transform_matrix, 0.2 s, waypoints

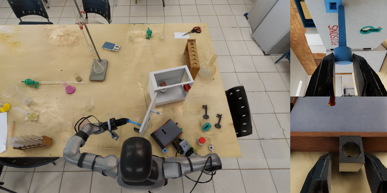R 159 -216 18, 67 54 -51, 62 -78 0, 40. L 247 87 198, 28 -96 -2, 2 2 -100, 22. Camera -12 -25 1024, 44 1 -90, 0 -100 -1
right matrix: 0.397 0.623 0.674 0.159 0.316 -0.782 0.537 -0.216 0.862 0.000 -0.507 0.018; gripper: 0.040
left matrix: -0.959 0.017 0.282 0.247 -0.282 0.022 -0.959 0.087 -0.022 -1.000 -0.016 0.198; gripper: 0.022

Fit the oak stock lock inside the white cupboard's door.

right matrix: 0.391 0.618 0.682 0.162 0.311 -0.786 0.534 -0.215 0.866 0.003 -0.500 0.019; gripper: 0.039
left gripper: 0.010
